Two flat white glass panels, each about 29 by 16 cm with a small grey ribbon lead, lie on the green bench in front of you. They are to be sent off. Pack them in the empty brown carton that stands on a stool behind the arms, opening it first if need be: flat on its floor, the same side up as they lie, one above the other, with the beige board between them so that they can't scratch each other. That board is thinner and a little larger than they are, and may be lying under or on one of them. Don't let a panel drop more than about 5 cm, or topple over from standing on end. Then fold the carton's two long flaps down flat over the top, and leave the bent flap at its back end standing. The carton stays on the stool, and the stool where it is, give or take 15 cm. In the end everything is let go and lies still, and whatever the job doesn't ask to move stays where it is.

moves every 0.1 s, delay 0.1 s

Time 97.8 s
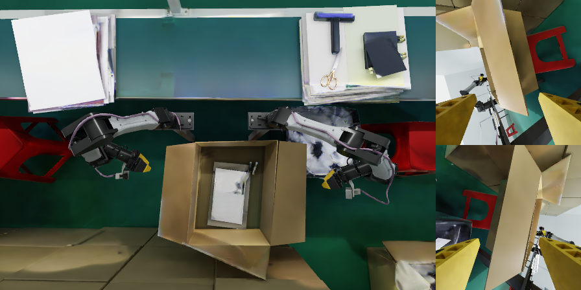C585 R611762228423549459455413480090 L416760246579547460461588526094

R465548506495503515500 L534543494489494492500
R464539506493502514500 L535536494488495494500
R460516505493505510500 L537514492488495496500
R456499504494508508500 L540496491490494497500
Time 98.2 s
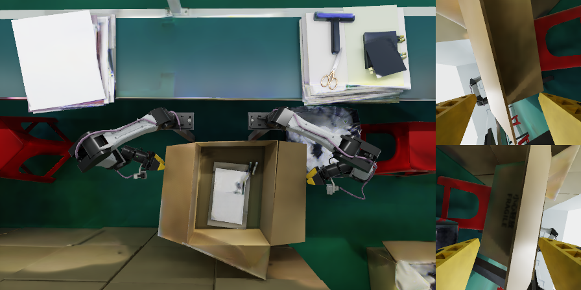C585 R599778230414533461472406483090 L429774247587535466471593520094

R457482504495509505500 L536480491491494497500
R463473503494509503500 L529473491492496498500
R488456499494498499500 L506459490492503500500
R513443494494488495500 L490449490493509502500
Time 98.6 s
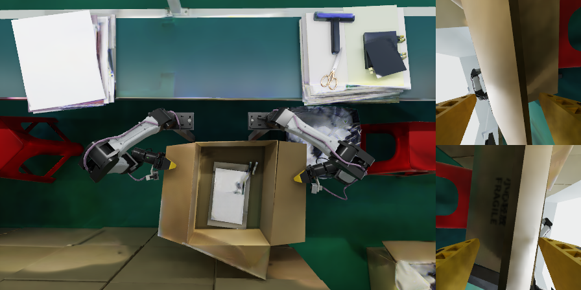C585 R583777233407522469481403487090 L442770248592529473474595515094

R523432492495484493500 L484438490495509502500
R525429492497482492500 L487431492498508501500
R513428495500485493500 L501427495501503500500
R502427497502488493500 L513425498503499499500
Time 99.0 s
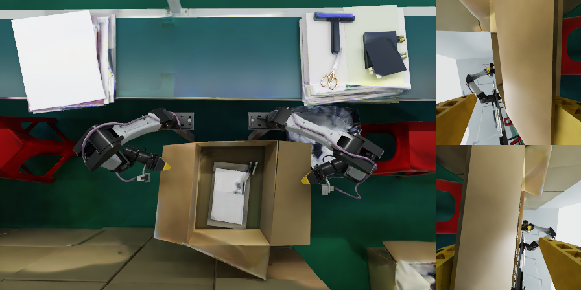C585 R588758230414526457476404489090 L437753245587533465468594509094

R489428498503491495500 L528429500504495498500
R480430497504493496500 L538432500505492497500
R468437498504495498500 L548443500505489495500
R458442498504498500500 L553450500505488494500
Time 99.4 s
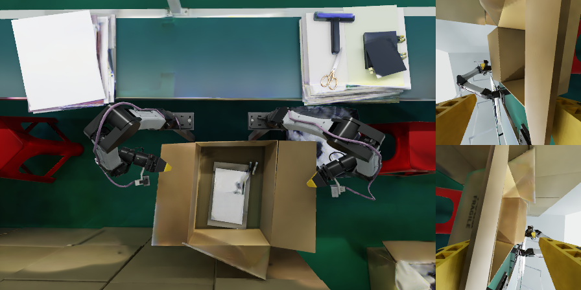C585 R585736229420534450469406486090 L445734245588538472461592504094

R450451500503501502500 L553462499504487493500
R446459501503503503500 L551470497503488493500
R445470504503506505500 L547480494502489493500
R447478505503508505500 L544488491500490492500
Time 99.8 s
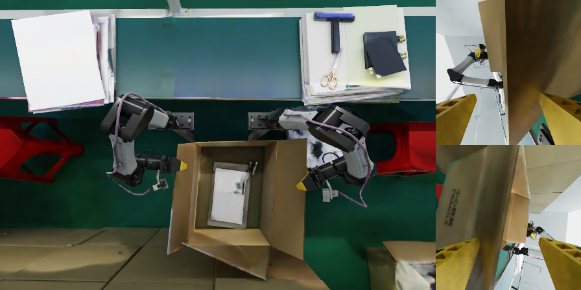C585 R569722229418536456467407486090 L462725247593536493464593501094

R451488508502509506500 L539497487497494489500
R454493510501509506500 L536504484496497485500
R460499516499505507500 L517495480496504488500
R466503520497502507500 L500484479497509493500
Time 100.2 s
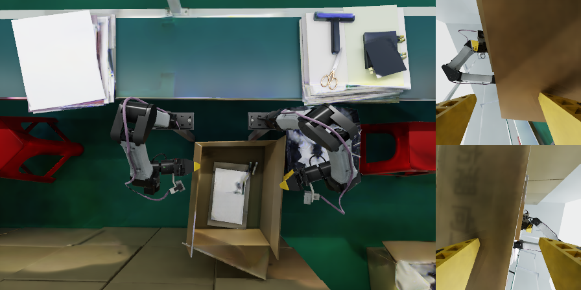C585 R553720231410531468472405487090 L475726247596529504471596500094

R472506523494498506500 L480464479496515500500
R476507522491496505500 L468451482495518506500
R498493507490492499500 L462442491497521510500
R520478492491488493500 L462444503501521513500
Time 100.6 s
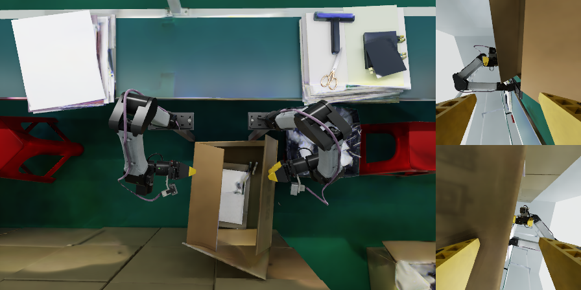C585 R543722239408523469481403485090 L469717241595530488470595502094

R538463483492484489500 L476464508505514509500
R546455482496480488500 L489482507506506505500
R545452491501479489500 L499496504506501501500
R541452499505479490500 L500498501503500501500
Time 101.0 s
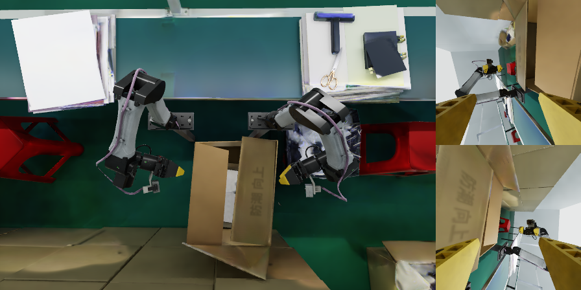C585 R554712233417528452473404491090 L461706243589538475463593508094

R526468504506486493500 L499496499
R511485506506492497500 L499496498
R501499506506497499500 L499496497
R500502505505499499500 L499496497
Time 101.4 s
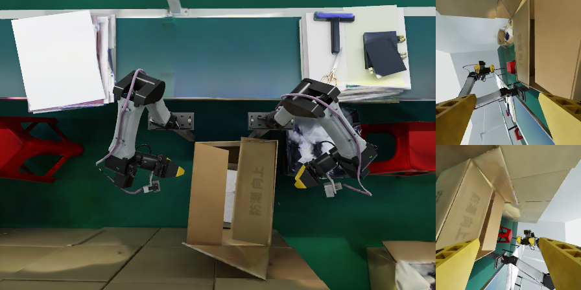C585 R563701232427534441469406485090 L461706243589539476463592511094

R500502505503499498500 L500498498
R501502504502499497500
R500501503
R500500503
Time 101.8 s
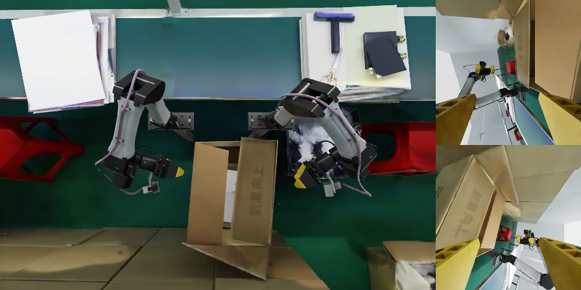C585 R563702233427536442470407481090 L460706243589539475462592511094

hold
hold
R502502499
R501502499
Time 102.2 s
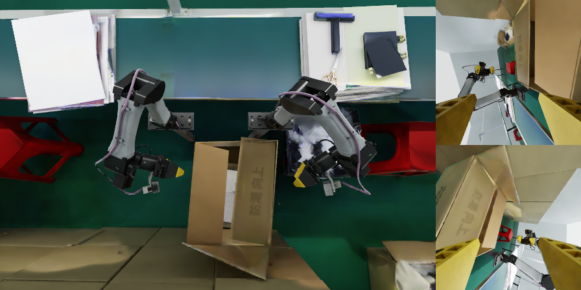C585 R563701233428537442468407481090 L460706242589539475462592510094

hold
hold
hold
hold
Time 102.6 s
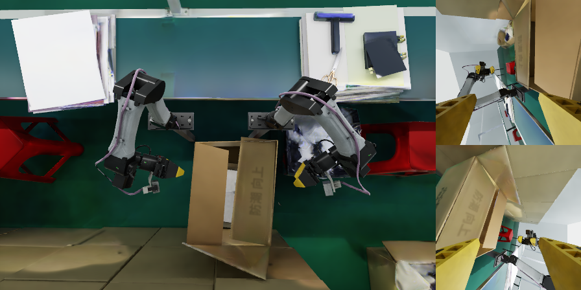C585 R563702233428537442468407481090 L460706242588539475462592509094

hold
hold
hold
hold
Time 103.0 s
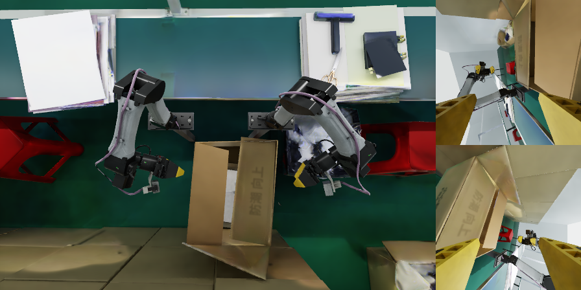C585 R563702233428537442467407481090 L460706242588539475462592509094

hold
hold
hold
hold
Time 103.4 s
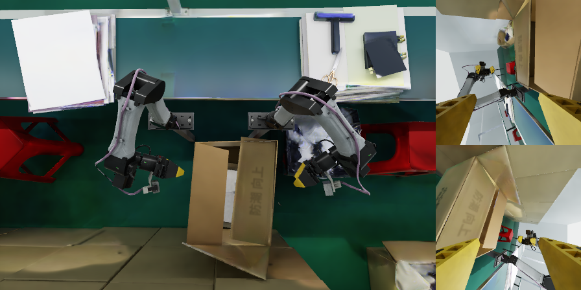C585 R563702233428537442467407481090 L460706242588539475462592509094

hold
hold
hold
hold
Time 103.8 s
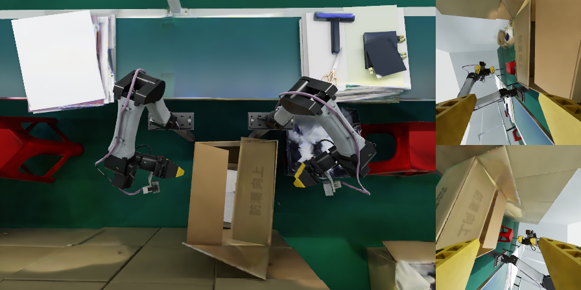C585 R563702233428537442467407481090 L460706242588539475462592509094

done
